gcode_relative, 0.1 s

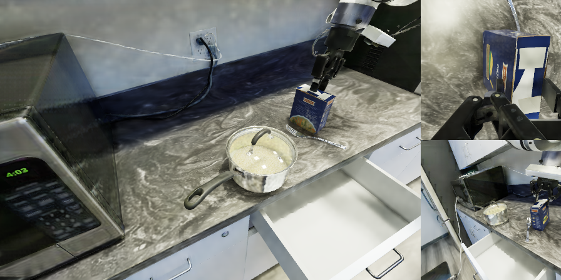R 699 -78 137, -5 32 -95, -17 93 33, 49. Camera 323 458 466, 69 -29 -67, -45 -89 -8

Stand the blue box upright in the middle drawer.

G91 G1 X0.1 Y2.5 Z-0.9 A-3.4 B-0.6 C-0.1 S68.3
